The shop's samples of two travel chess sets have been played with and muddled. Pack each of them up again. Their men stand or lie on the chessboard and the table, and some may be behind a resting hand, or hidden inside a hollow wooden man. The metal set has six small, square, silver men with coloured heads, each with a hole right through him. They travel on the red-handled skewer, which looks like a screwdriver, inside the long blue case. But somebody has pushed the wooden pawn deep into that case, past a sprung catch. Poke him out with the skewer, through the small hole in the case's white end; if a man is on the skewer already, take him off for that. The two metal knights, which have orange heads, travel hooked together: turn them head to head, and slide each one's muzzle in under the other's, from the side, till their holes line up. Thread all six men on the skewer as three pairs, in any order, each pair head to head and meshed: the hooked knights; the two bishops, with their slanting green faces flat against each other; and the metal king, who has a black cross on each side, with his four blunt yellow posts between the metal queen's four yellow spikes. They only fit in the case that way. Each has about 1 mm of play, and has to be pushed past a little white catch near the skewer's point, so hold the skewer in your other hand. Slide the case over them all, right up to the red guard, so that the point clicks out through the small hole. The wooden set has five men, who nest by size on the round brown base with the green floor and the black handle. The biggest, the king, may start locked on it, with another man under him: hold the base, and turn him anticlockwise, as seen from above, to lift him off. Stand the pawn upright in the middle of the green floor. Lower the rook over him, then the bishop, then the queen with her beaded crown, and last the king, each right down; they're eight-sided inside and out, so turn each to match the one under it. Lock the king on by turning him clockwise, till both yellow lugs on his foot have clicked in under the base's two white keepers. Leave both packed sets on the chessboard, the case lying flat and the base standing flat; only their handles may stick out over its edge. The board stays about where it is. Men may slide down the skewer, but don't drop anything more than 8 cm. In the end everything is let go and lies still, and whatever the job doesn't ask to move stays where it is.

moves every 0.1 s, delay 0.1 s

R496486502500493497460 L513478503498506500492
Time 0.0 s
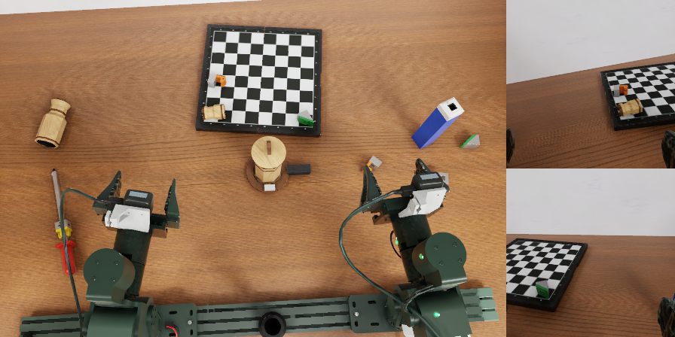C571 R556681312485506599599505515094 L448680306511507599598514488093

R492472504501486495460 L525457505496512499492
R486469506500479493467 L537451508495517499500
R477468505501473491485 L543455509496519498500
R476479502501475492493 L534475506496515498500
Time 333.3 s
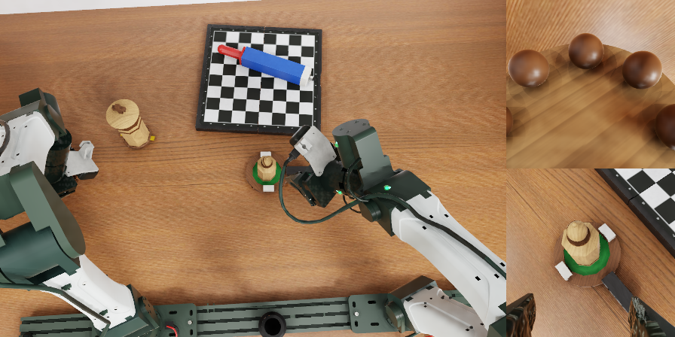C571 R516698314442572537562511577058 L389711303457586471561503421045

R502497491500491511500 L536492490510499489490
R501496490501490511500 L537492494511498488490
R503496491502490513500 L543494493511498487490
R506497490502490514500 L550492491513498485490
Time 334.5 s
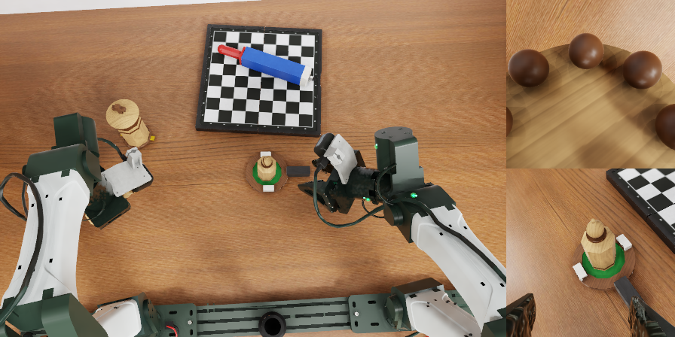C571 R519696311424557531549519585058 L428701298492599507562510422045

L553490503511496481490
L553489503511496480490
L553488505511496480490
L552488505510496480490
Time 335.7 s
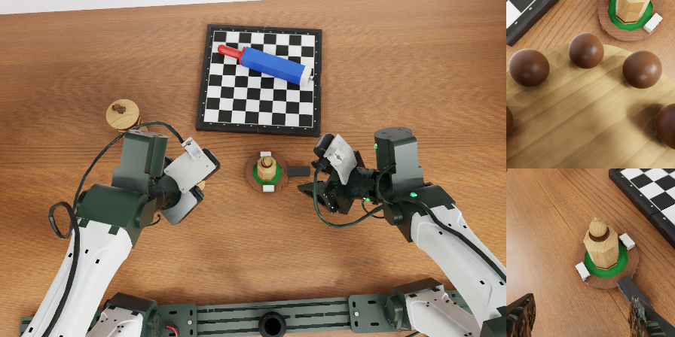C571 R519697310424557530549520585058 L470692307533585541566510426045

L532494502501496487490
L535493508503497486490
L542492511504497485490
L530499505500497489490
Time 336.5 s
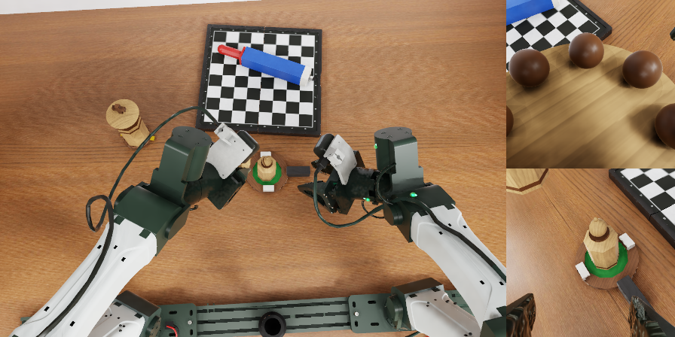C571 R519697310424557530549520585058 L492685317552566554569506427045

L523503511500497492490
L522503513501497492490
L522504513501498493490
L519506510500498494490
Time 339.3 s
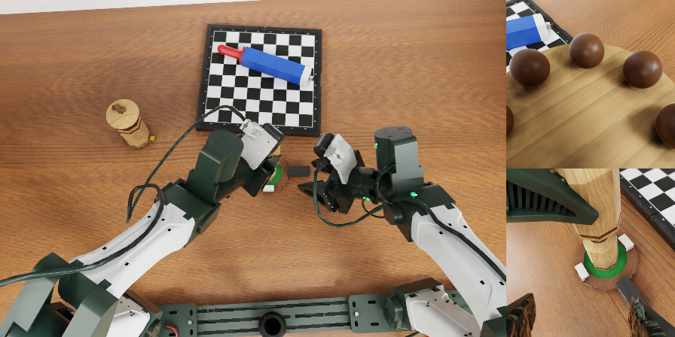C571 R519697311424557531549520585058 L503696324558556559571500430045

L500508500
L500510500
L499511500
L499511499
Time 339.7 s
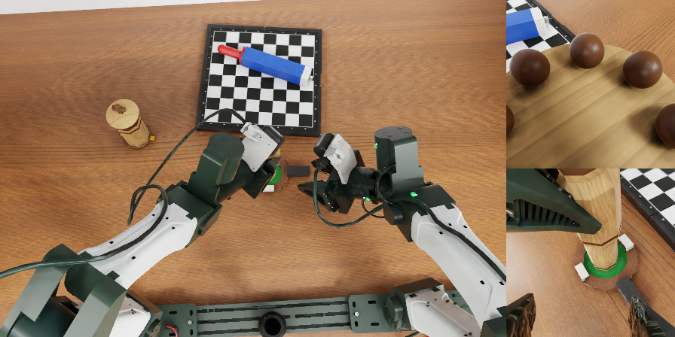C571 R519697311424557531549520585058 L504699324558556559571500430045

L500510499500501500490
L500508499
L500505499
L499502500
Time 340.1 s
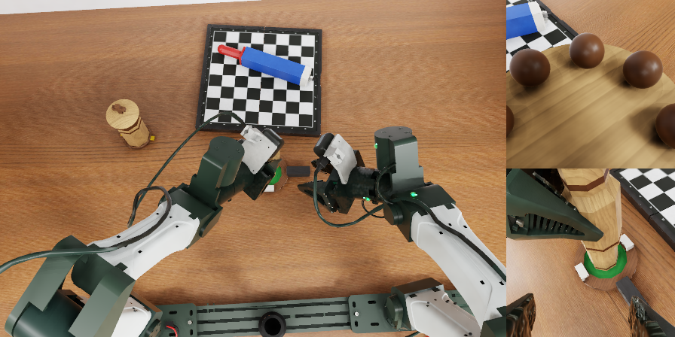C571 R519697311424557531549520585058 L503701324558556559571500430045

hold
hold
L499501500
hold
L499502500
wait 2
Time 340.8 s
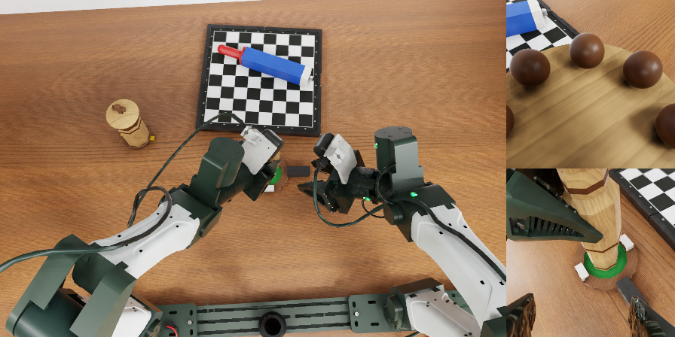C571 R519697311424557531549520585058 L503702324558556559571500430045

hold
hold
L500501499500501501490
L500501499501501502490
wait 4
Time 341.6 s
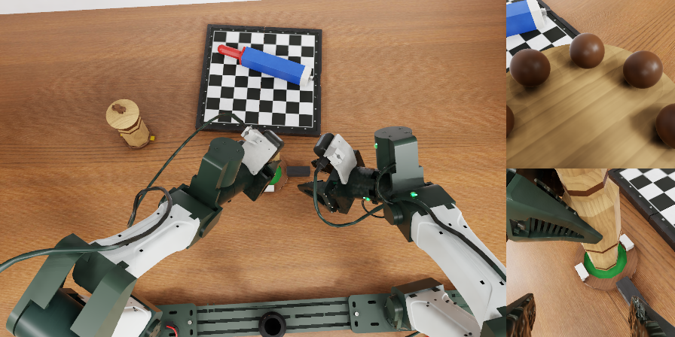C571 R519697311424557531549520585059 L503702324558556559571501429045

L499501500
L499501500499499500490
hold
hold
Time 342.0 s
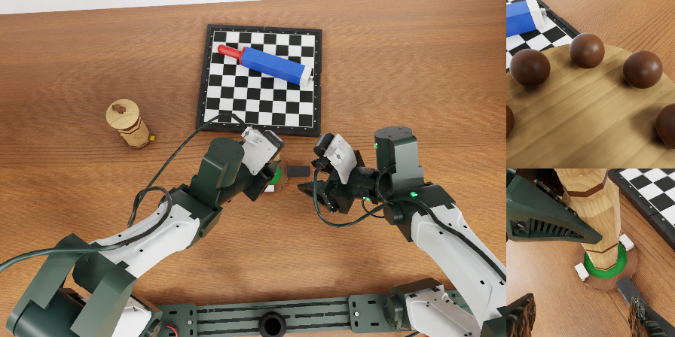C571 R519697311424557531549520585059 L503702324558556559570502429045

hold
hold
L500503500498500500490
L500505500
L500505500498500500490
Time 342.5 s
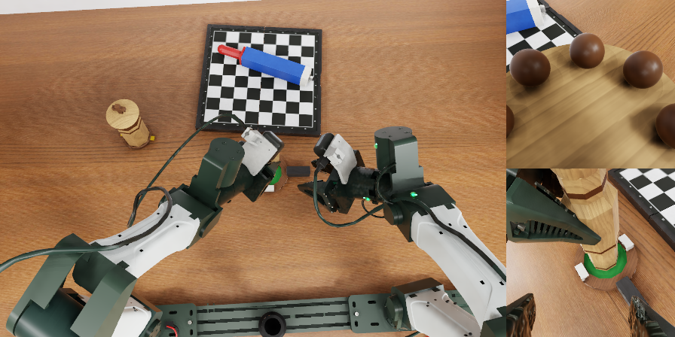C571 R519697311424557531549520585059 L503703324558557558570501429046

L500505500
L500505500
L500505500
L500504500
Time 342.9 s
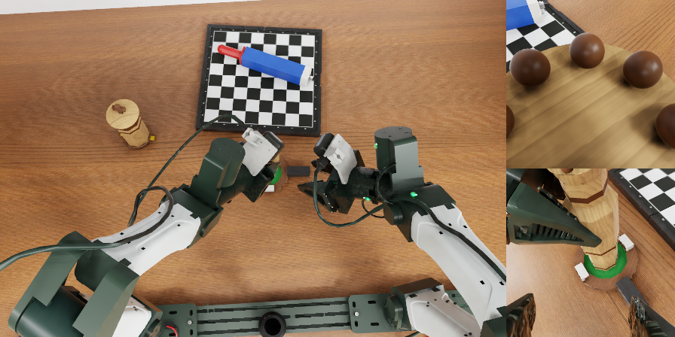C571 R519697311424557531549520585059 L503704324557558558570501429046

hold
hold
hold
hold
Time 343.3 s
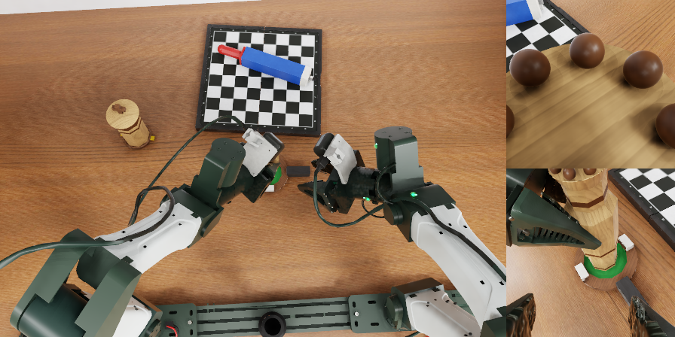C571 R519697311424557531549520585059 L503705324557558558570501429046

L500503500
L500506501500499499490
L499506501
L499504500
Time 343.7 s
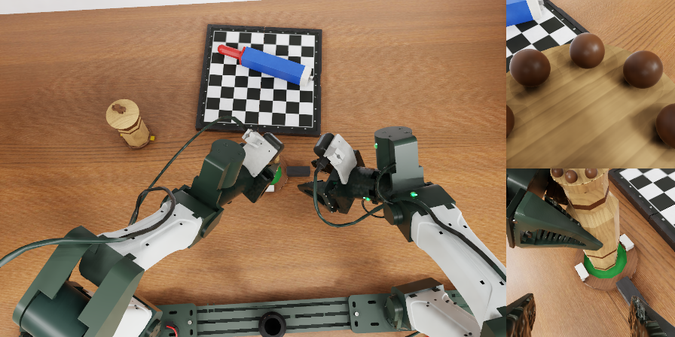C571 R519697311424557531549520585059 L503706324557558558571501429046

hold
hold
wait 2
L500508502
L500514502
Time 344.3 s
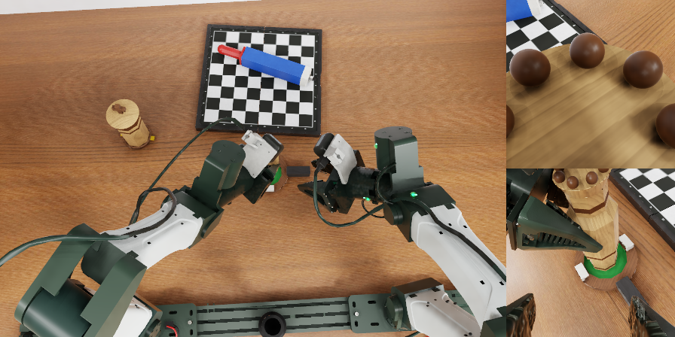C571 R519697311424557531549520585059 L503706324558557559571501429046

L499519501
L499518500499500500490
L499514501
L499512500
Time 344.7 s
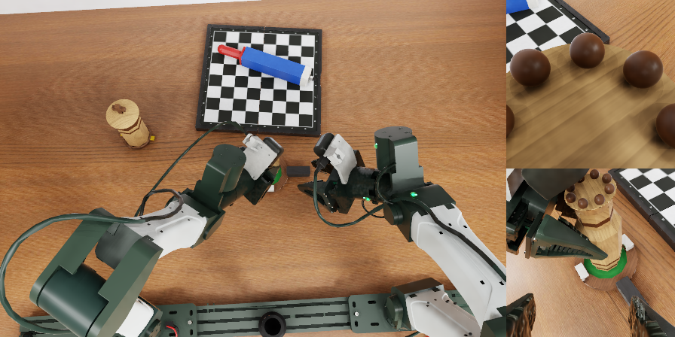C571 R519697311424557531549520585059 L504712325558557559571501430046

L499511500
L499506500
L499506500
L499507500
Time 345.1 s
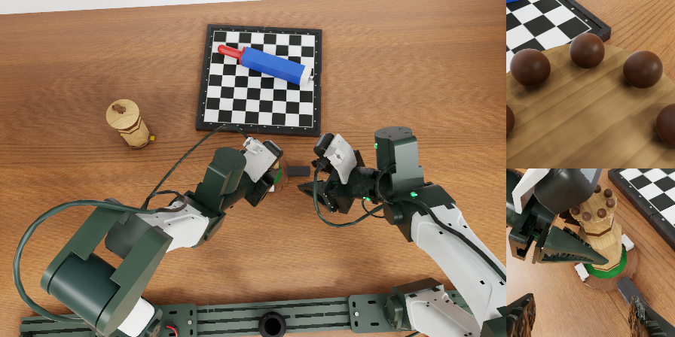C571 R519697311424557531549520585059 L503715324558557559571501430046

L499508500
L499507500
L499503500
hold
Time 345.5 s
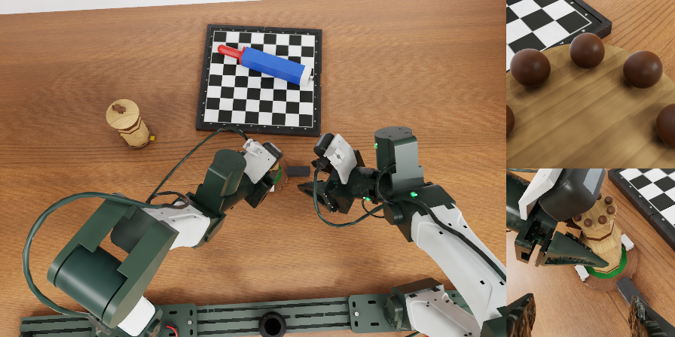C571 R519697311424557531549520585059 L503717324558557558571501430046

hold
L499500501499500499522
L499500501499500499522
L499500501500500499518
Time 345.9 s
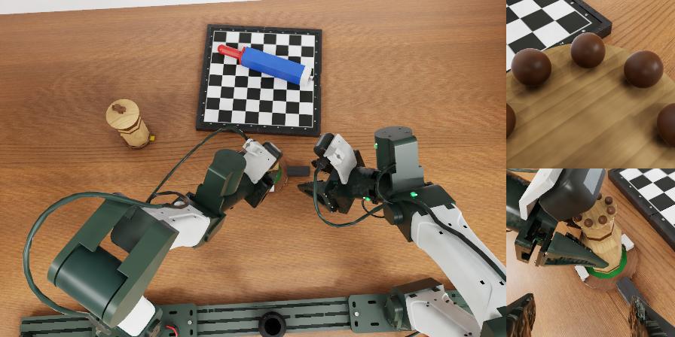C571 R519697311424557531549520585059 L503717325558557558571500430066

hold
hold
L499502499
L498492498501500499500
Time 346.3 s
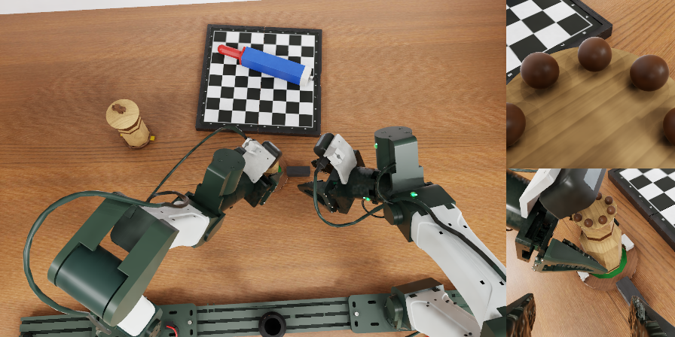C571 R519697311424557531549520585059 L503716325558556558571500430066

L496482497503500498500
L488473489504500498500
L482466483504500498500
L473462474504500499500
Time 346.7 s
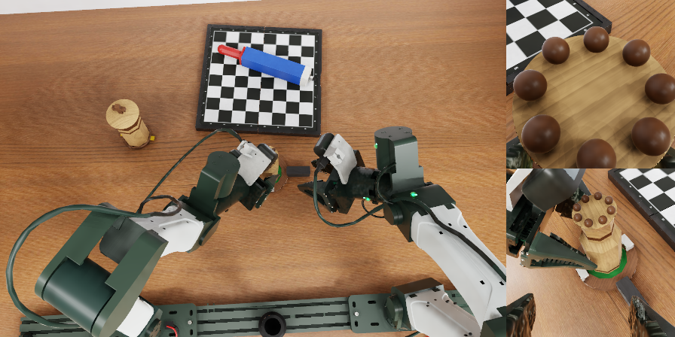C571 R519697311424557531549520585059 L499712321558557559572499430066

L468459468504500499500
L464454469505498499520
L463452474506496499520
L458449486508492499509
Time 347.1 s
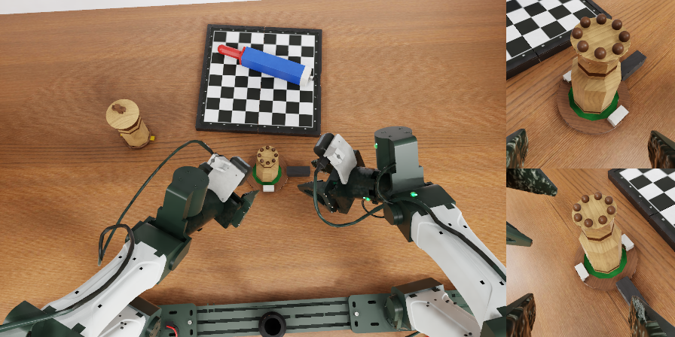C571 R519697311424557531549520585059 L486701309555558560575497434085

L453447494509490500500
L455457504508490501500
L461460511509492501500
L464467511508493502500
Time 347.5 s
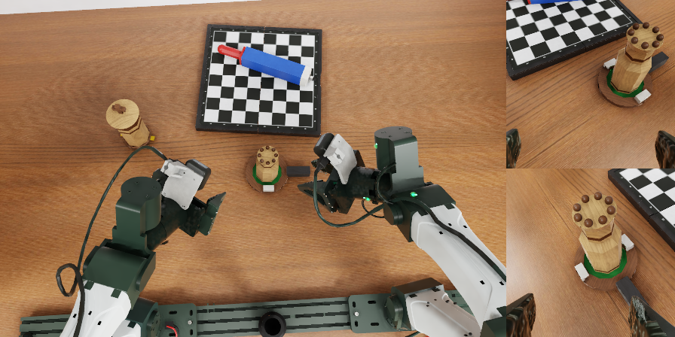C571 R519697311424557531549520585059 L468691308544556570585498448085

L464477510505494502500
L464479511505494502500
L464482512505494503500
L479484509504499503500
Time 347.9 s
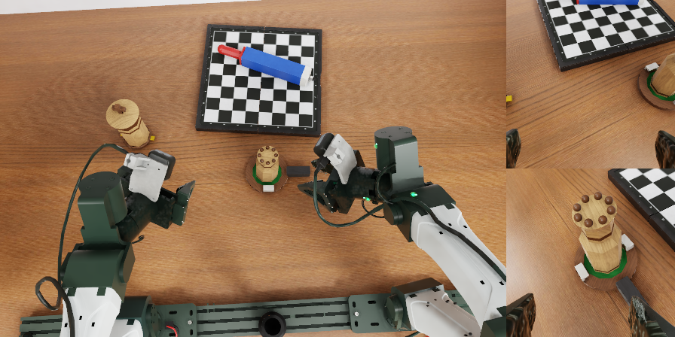C571 R519697311424557531549520585059 L454689310533558575592498461085

L478487510504499503500
L472488513505497503500
L464490515505494503500
L465492519505494503500
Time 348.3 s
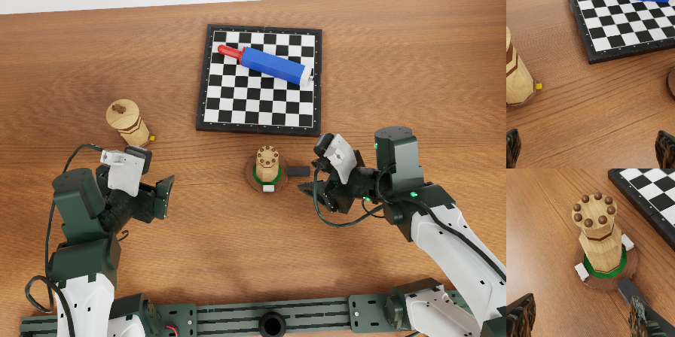C571 R519697311424557531549520585059 L444692313527559576595497469085

L466495522505494503500
L467498524504494503500
L471502528504494503500
L476504531504495503500
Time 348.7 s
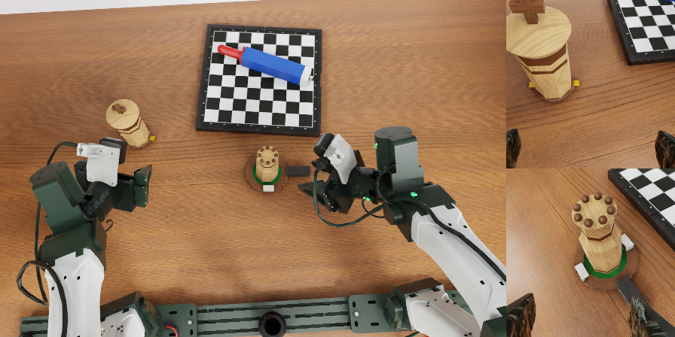C571 R519697311424557531549520585059 L433696320519559578598496479085

L479504530503495503500
L481502524502495503500
L486498523502495503500
L491496522503497503500
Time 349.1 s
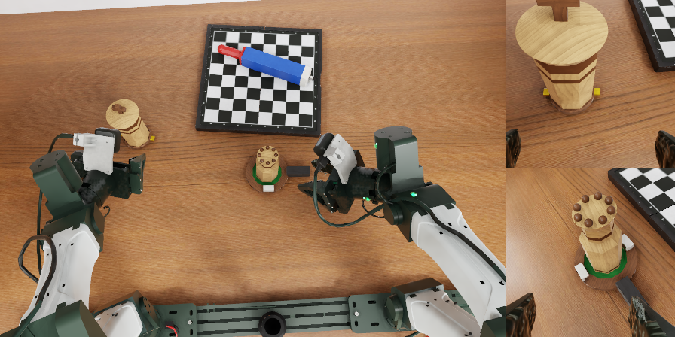C571 R519697311424557531549520585059 L428702326517559579598497482085

L494495522503498503500
L496494520503498502500
L499492519503499503500
L500491518503500503500
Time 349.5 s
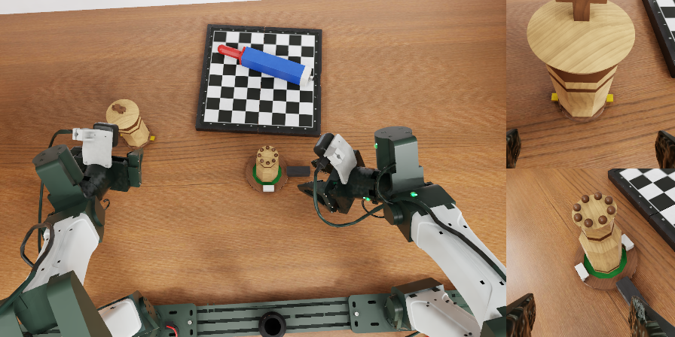C571 R519697311424557531549520585059 L427705330515560579599497484085

L499491518503500503500
L499491518504500503500
L499492518504500503500
L500491515503500502500
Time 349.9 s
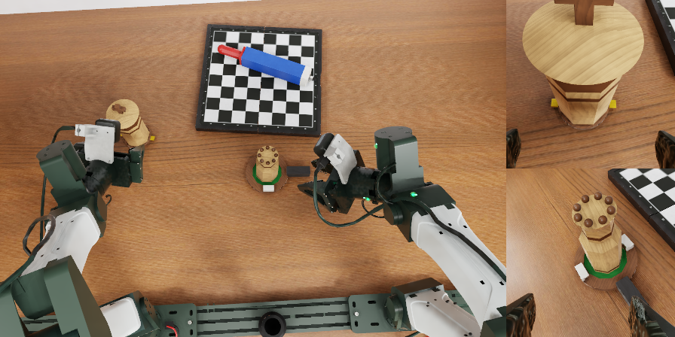C571 R519697311424557531549520585059 L427706332514559579599497484085

L500489512503500502500
L500486512504500503500
L500486512504500503500
L500486511503500503500
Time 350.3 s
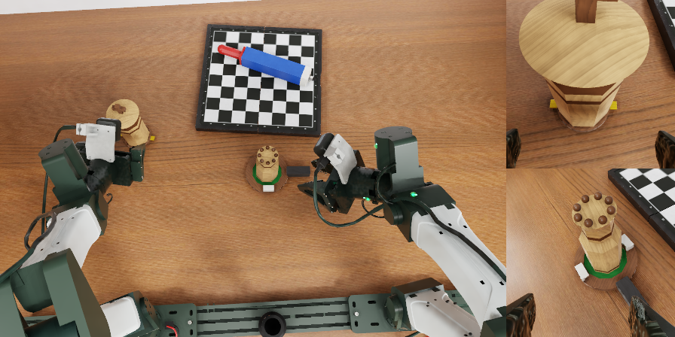C571 R519697311424557531549520585059 L427707333514560579599497484085

L499487511503500503500
L499489508503500503500
L500495504
L500497502
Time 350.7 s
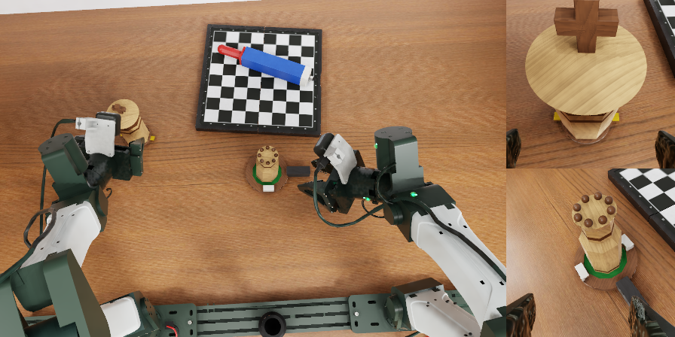C571 R519697311424557531549520585059 L427704335513558580599499484085

L500497501
L499497501
L500497501
L500497501
L500498501
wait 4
L502506513
L503514526
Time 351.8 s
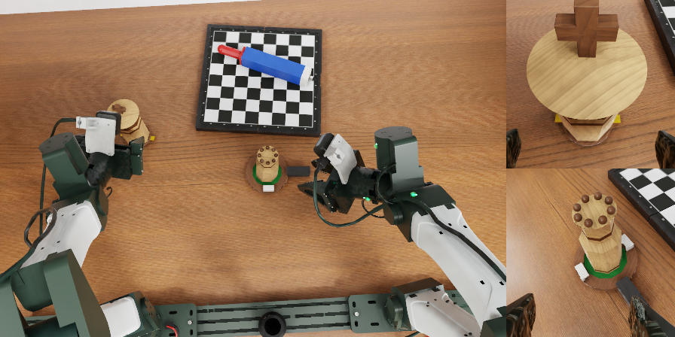C571 R519697311424557531549520585059 L427703337513556582599501484085

L502518521
L502525515496498498500
L502523516497498498500
L501520512497498498500
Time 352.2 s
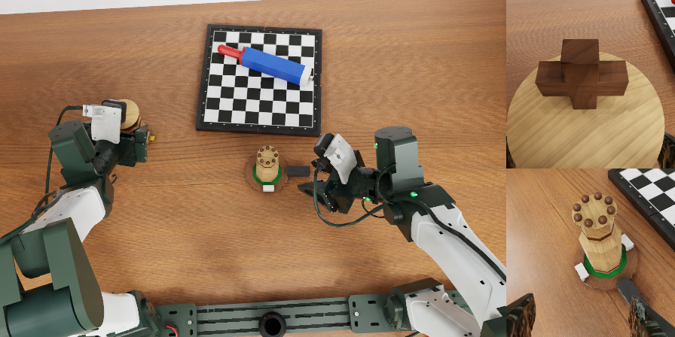C571 R519697311424557531549520585059 L428706346513554583599502483085

L500517503496498498500
L499511499497499499500
L500510499497499499500
L500510498497499499500
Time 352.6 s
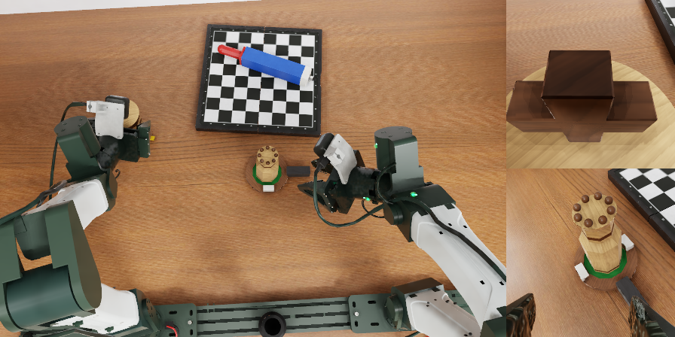C571 R519697311424557531549520585059 L428708347513555582599501484085

L500508498
L500505498
L500503499
L500503499499500500460
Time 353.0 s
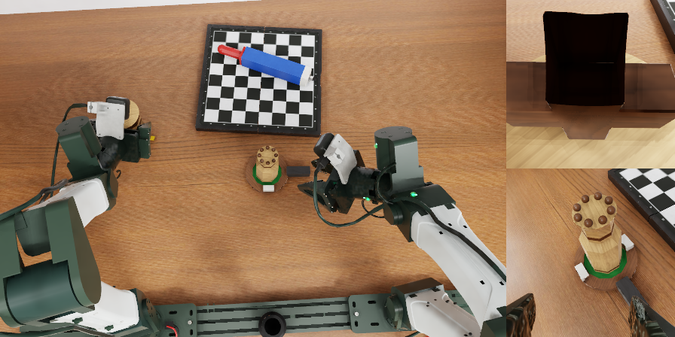C571 R519697311424557531549520585059 L428710347513557582599500485085

L500502499499500500460
L500501499499500500460
L500501499500500500460
L500501499500500500460
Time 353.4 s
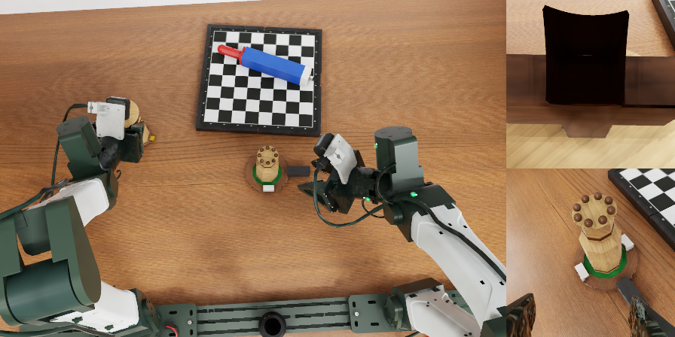C571 R519697311424557531549520585059 L428710347512557581599500485053

L500501499499500500460
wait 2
R504486506501498503500 L500488500502500501490
R508471512501496506500 L500476501504500501490
R505472511503495506500 L504463499504501501490
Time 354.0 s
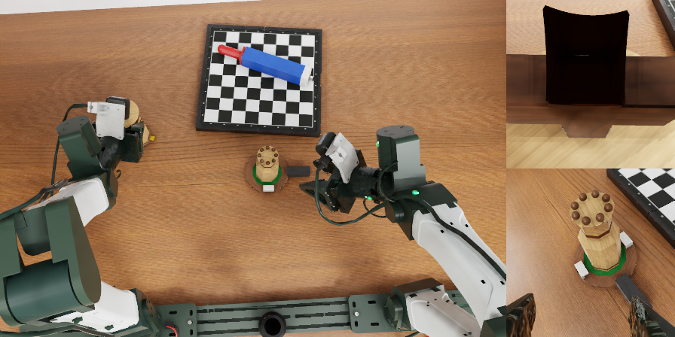C571 R521694312424557530550523583059 L428710346513558580599499485053

R498480505505494505500 L508450500506503501490
R496493498503495503500 L508448504508503502490
R497497498502497502500 L517451502509505502490
R498497498502498501500 L526458497507507501490
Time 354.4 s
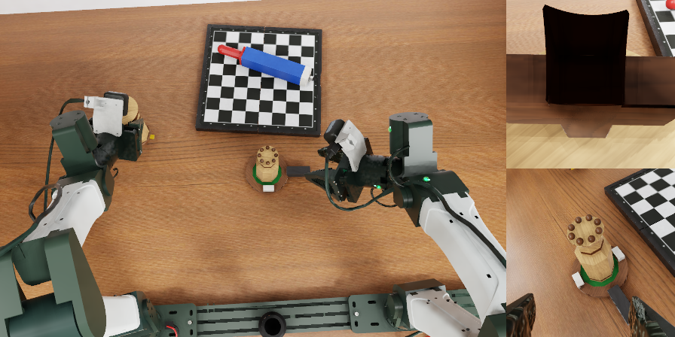C571 R521690314421553530547522585059 L431700344514558580598500483053

R498498498 L533460493506509501490
R498498499 L523465497506506501490
R499498499 L524465497507506500490
L528466495506507500490
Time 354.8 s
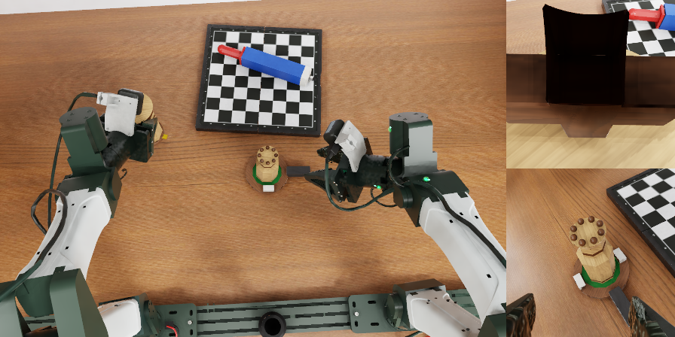C571 R521690314420553529546522586059 L441693341521557579597500474053

L535464492506509500490
L525467497507506500490
L525467497507506500490
L528469494506506500490
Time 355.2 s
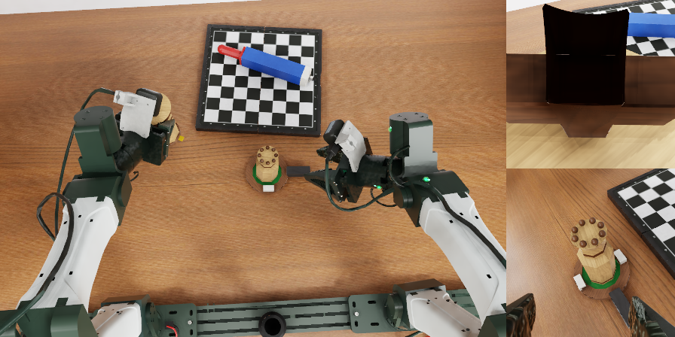C571 R521689314420552529546521586059 L451687338528557577594500466053

L535466491506508499490
L525468495507506499490
L526470495506506499490
L530473493505507499490
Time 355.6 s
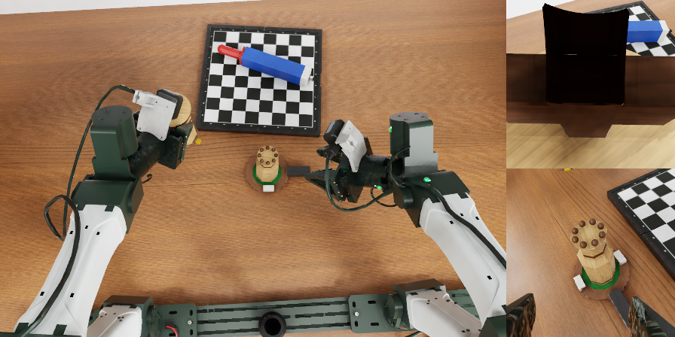C571 R521689314420552529546521587059 L461682335535556575590501457053

L538472491504509499490
L525474495505505499490
L525474495505505499490
L529475493505506499490
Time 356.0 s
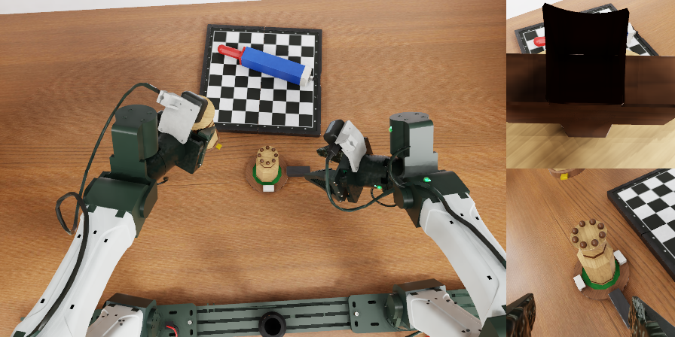C571 R521689314420552529546521587059 L472679331542557571586500449053

L537473491505508498490
L526475495505506498490
L526476495504505498490
L531478493504506498490
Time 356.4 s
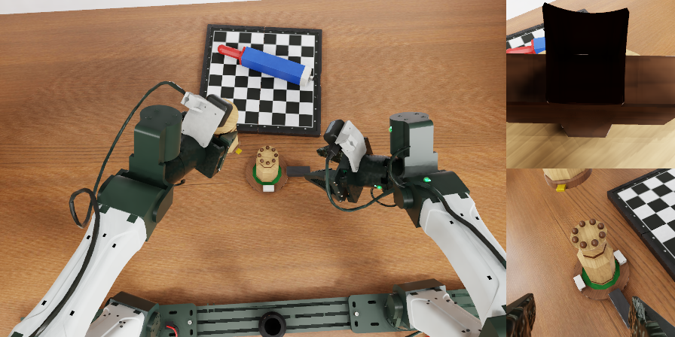C571 R521689314420552529546521587059 L483676328548556567581501442053

L539479491504509498490
L527484495503506498490
L524490496502505499490
L523493496503504499490
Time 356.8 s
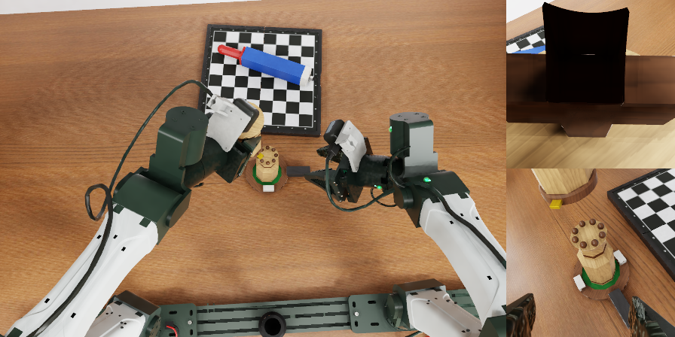C571 R521689314420552529546521587059 L493674325555555563575501434053

L525493495503505499490
L521492497503504498490
L515492500503502498490
L509493503504501498490
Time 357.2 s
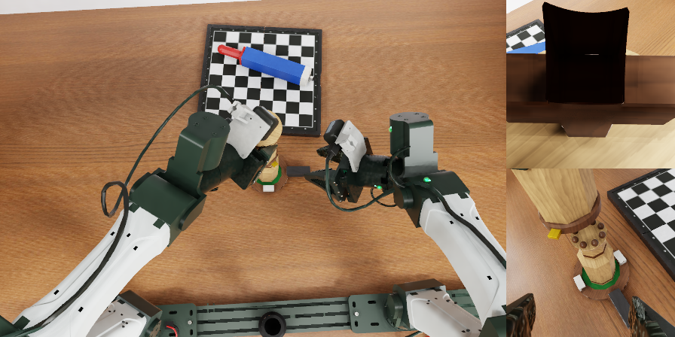C571 R521689314420552529546521587059 L501675322558556559571501429053

L505496504504500498490
L502500503503500498490
L501505501
L500511499
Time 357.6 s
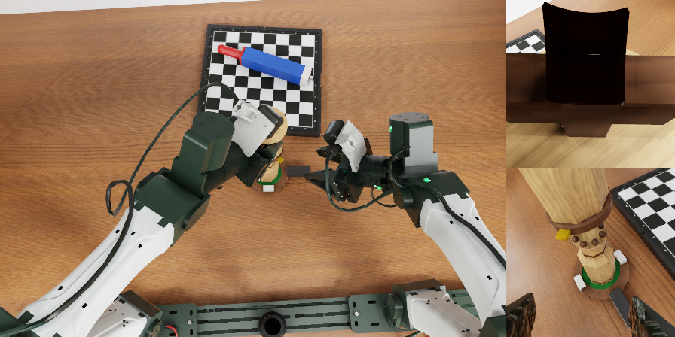C571 R521689314420552529546521586059 L502673323560552561571502429053

L500515498
L500514497
L499510497
L499507498
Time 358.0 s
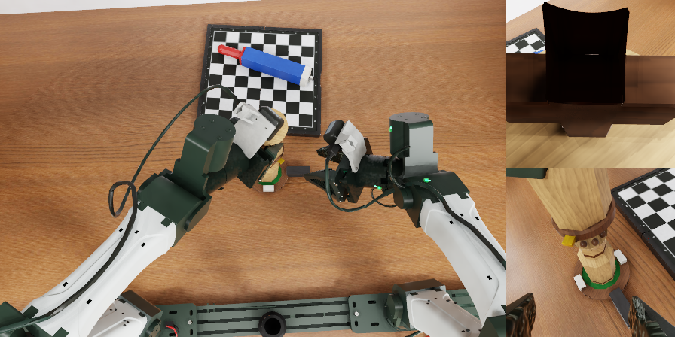C571 R521689314420552529546521586059 L502676323560553561571502429053

L499506498
L499505498
L499506498
L499504498
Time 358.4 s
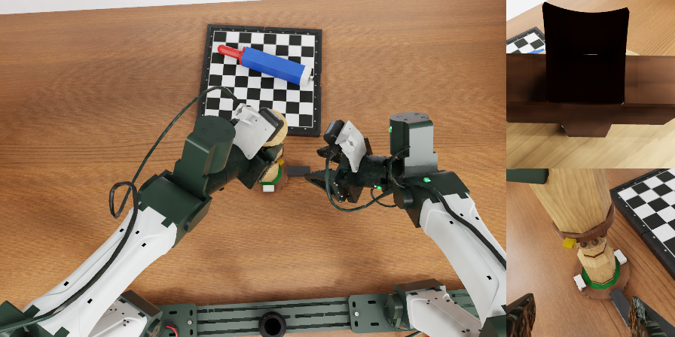C571 R521689314420552529546521586059 L502677323560553561571502429053

hold
hold
hold
hold
